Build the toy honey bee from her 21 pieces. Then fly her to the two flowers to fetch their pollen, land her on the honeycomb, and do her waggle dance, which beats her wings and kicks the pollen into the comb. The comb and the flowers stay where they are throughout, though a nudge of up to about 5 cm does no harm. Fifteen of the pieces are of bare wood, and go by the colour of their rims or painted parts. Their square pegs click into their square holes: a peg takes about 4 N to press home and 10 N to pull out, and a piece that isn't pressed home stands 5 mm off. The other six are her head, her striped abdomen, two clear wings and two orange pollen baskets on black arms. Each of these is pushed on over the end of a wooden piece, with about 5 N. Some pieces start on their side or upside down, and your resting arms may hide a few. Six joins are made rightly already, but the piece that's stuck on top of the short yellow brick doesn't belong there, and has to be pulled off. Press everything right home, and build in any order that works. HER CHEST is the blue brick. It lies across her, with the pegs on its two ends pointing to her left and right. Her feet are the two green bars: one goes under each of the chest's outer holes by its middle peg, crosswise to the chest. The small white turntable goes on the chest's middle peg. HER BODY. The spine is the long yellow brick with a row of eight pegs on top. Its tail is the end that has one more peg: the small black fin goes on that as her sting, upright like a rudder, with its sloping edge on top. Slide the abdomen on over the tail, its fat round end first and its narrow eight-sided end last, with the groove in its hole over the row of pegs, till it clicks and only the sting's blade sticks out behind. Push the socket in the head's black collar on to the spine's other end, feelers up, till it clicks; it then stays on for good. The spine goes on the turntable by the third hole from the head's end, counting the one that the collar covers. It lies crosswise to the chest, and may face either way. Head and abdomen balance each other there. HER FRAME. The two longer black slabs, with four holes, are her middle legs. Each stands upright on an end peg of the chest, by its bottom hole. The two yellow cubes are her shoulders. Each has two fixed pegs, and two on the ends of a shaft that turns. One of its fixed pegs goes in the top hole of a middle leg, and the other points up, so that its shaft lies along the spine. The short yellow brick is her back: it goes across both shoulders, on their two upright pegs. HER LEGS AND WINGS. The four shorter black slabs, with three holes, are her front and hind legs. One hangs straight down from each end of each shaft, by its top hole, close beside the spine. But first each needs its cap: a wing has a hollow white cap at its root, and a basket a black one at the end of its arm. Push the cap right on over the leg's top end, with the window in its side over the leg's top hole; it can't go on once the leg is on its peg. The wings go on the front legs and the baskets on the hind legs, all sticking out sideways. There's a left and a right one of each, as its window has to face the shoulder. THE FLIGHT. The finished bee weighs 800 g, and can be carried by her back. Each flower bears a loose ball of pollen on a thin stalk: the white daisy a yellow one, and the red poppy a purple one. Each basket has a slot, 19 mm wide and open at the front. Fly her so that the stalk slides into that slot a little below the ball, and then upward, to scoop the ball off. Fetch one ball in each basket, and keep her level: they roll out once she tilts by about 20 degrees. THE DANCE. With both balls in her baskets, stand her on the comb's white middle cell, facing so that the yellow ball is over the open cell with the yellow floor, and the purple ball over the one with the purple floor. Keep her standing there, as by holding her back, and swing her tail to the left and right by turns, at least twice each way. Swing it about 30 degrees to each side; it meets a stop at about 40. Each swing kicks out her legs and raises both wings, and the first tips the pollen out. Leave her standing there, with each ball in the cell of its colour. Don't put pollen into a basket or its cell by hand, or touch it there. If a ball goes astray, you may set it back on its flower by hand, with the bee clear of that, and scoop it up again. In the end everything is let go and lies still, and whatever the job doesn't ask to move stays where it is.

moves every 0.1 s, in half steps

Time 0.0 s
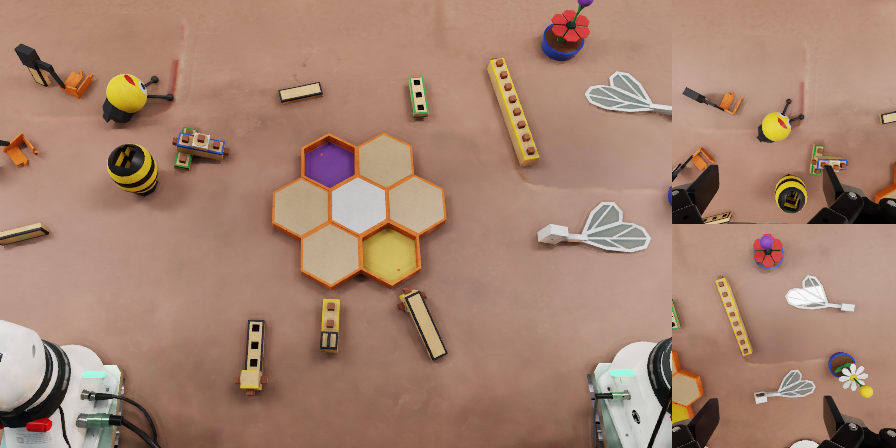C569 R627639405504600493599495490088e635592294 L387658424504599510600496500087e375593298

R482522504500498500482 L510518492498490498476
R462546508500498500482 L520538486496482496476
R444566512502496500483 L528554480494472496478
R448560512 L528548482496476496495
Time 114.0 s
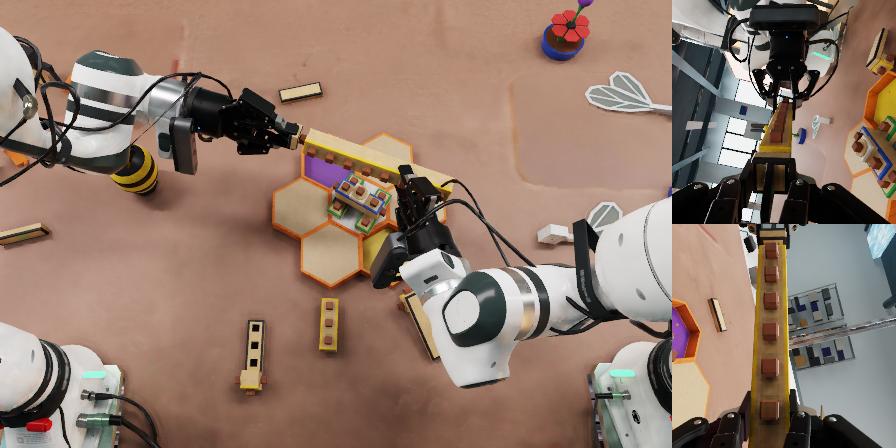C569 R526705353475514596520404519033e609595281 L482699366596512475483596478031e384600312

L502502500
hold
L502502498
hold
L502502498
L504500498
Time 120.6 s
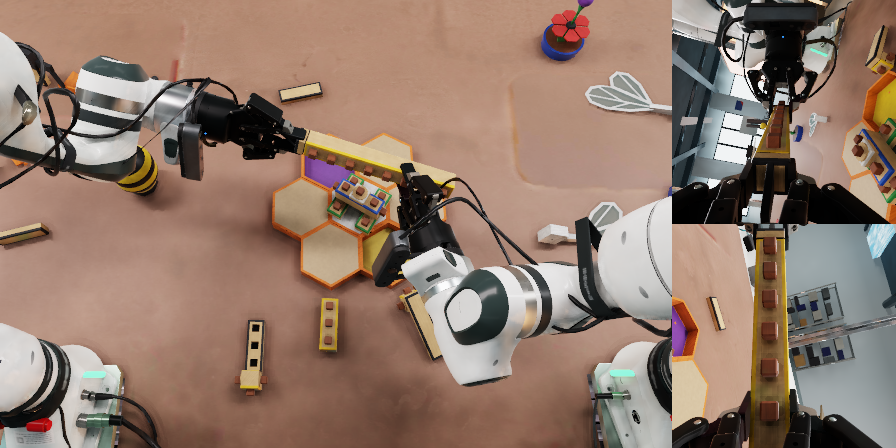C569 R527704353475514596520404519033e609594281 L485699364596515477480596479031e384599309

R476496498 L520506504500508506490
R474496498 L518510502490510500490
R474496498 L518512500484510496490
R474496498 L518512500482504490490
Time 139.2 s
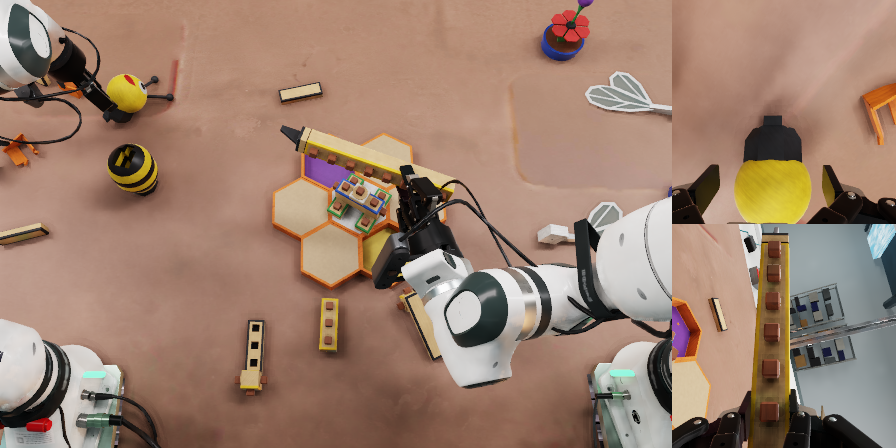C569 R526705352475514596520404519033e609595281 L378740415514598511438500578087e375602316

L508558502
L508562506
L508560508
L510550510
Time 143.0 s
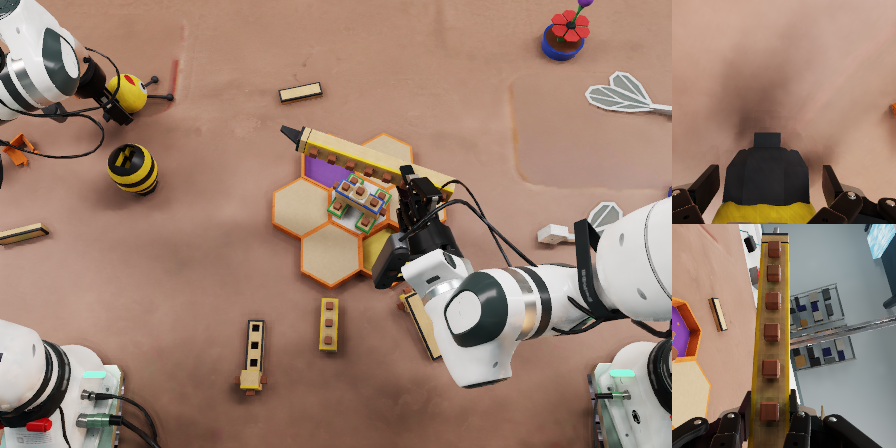C569 R526705352475514596520404519033e609595281 L380755416511599511436499577086e377609326

L500498496500500500460
L502498496500500500460
L500498496500500500460
L502498496500500500460
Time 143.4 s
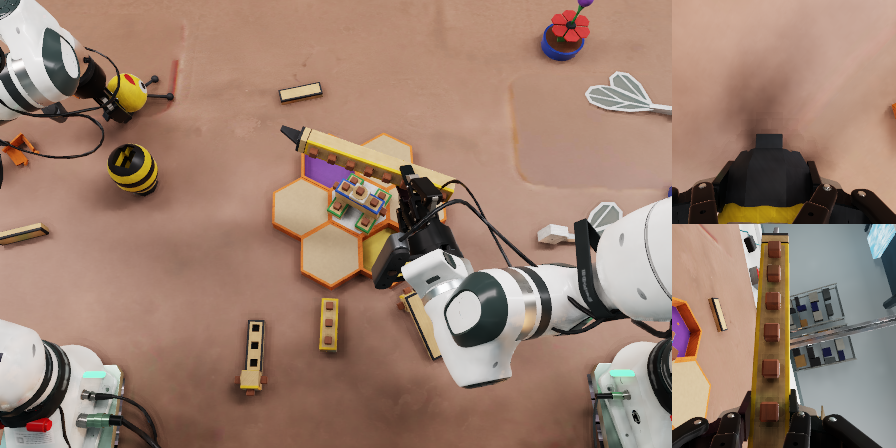C569 R526705352475514596520404519033e609595281 L380755416511599511436499577063e377609326

L502498496500500500460
L502498498500500500460
L500498498
hold
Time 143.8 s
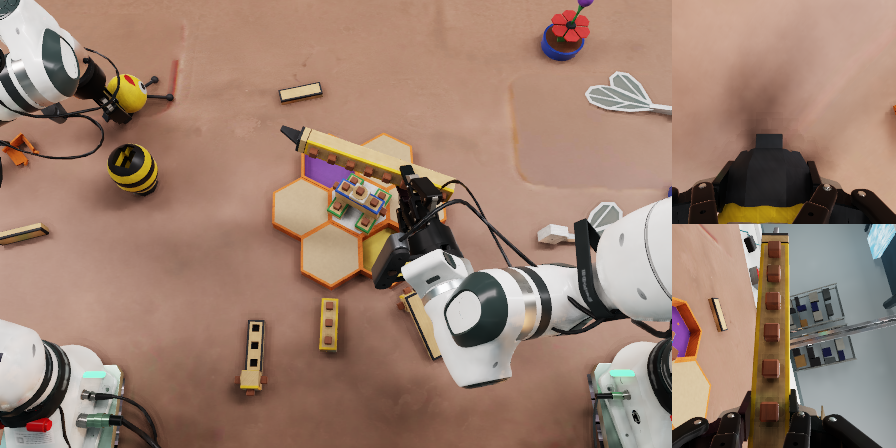C569 R526705352475514596520404519033e609595281 L380755416511599510436499577063e377609326

hold
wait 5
R496484502502498484490 L502474500
R492468506504496468490 L504450500500502498490
R486458508506494458490 L520428490500510496490
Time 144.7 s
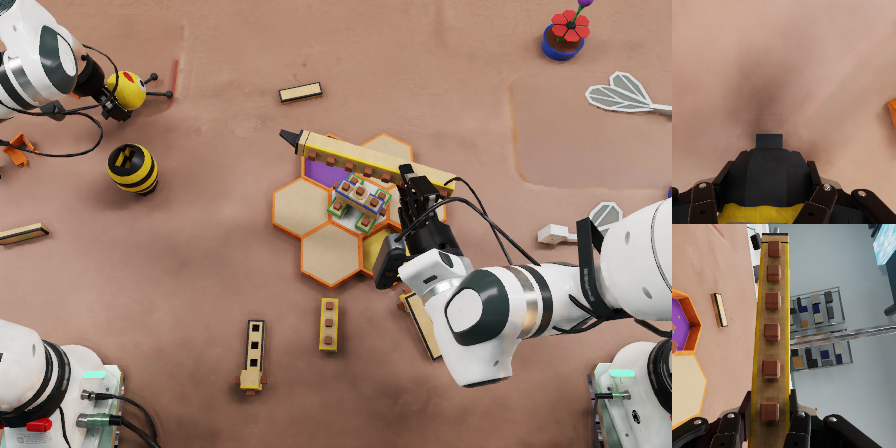C569 R526703353475515596510402518033e611594280 L380752416512599511437499577063e377607324

R482450508504492454490 L534416478500518492490
R480456508504494456490 L552418464500528490490
R480464510504494458490 L564426454500534486490
R482474510502496466490 L564442454500532486490
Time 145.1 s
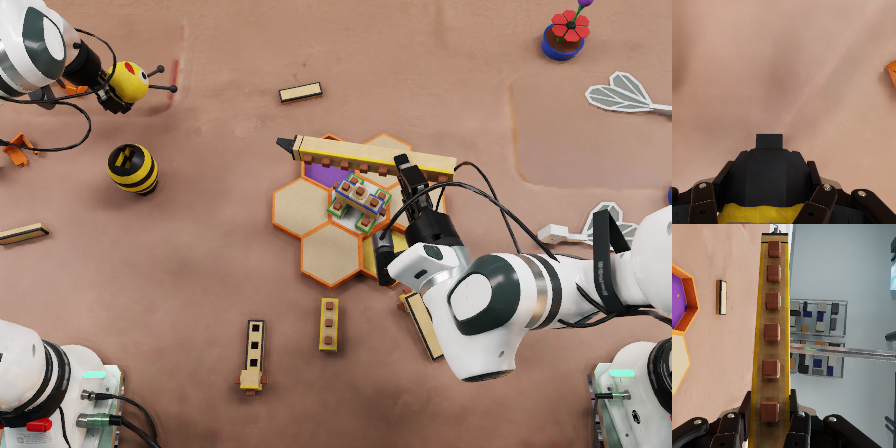C569 R524696353475518595487402515033e617592278 L387740413518598510448501585063e377601316

R482482510502496466490 L564448454500532486490
R480484512502496466490 L562450456500532486490
R480486512502496468490 L556454462500530486490
R478484512502496468490 L558450462500532486490
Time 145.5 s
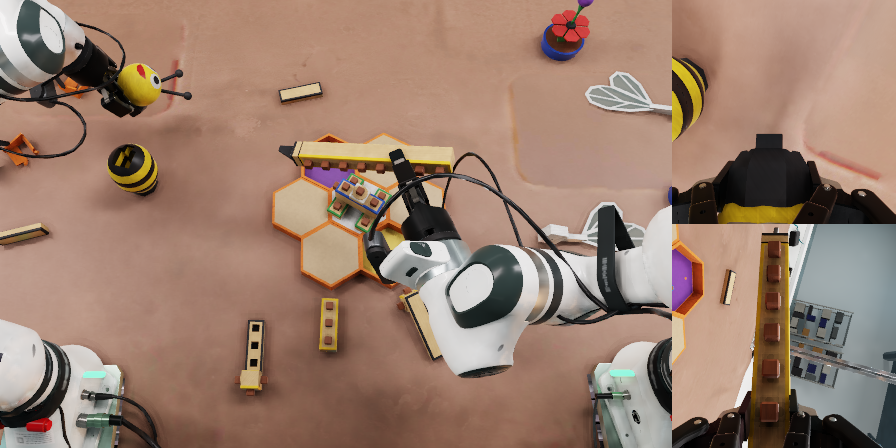C569 R523694354476521595469406512033e619591277 L397733407526596506463504593063e377598309

R478484512502496466490 L560446462500532484490
R480486512502496468490 L556450464500530486490
R480486514502496466490 L556446464500530484490
R480486514502496466490 L558444462500532484490
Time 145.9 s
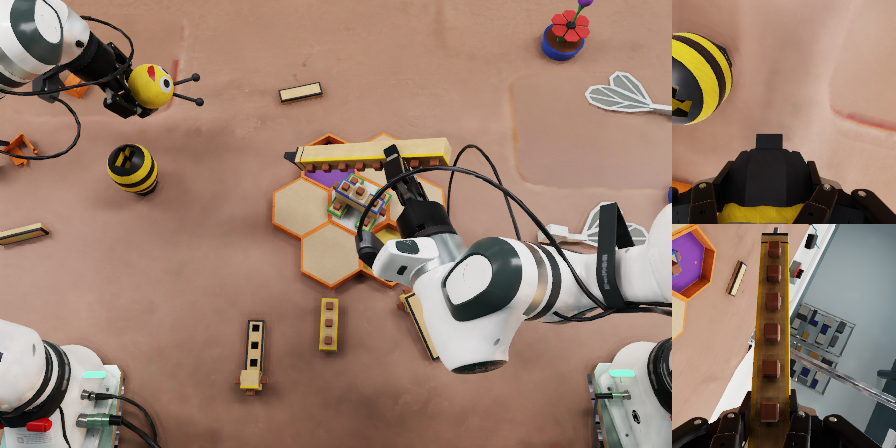C569 R522691354477523595452413509033e620591277 L407725401534594501480506598063e377595303

R480488514500496468490 L554450466502530486490
R478488514500496468490 L556448466502532486490
R478488514502496466490 L560446464502532486490
R480490514502496468490 L556450466500530486490
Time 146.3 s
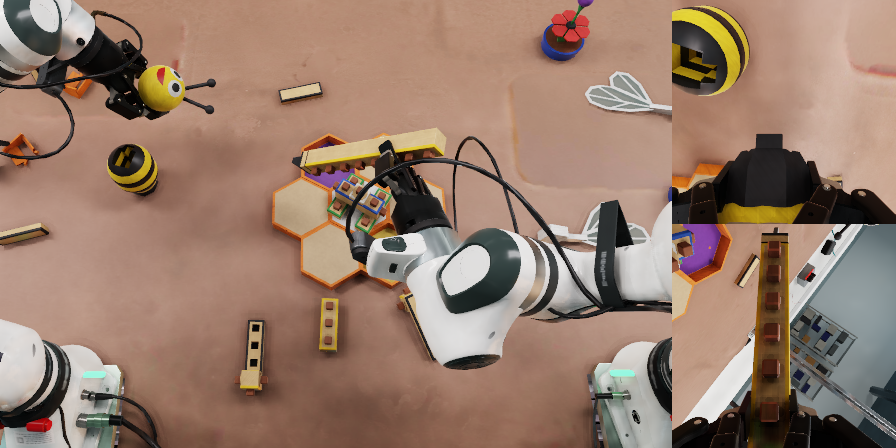C569 R520689355478525594437422506033e621591277 L416718395541591495498506600063e377594298

R480492514502496466490 L558446468500530486490
R478494514502496464490 L562444468500532484490
R478494514500496468490 L560446474500530486490
R478496514500496468490 L564442476502530486490
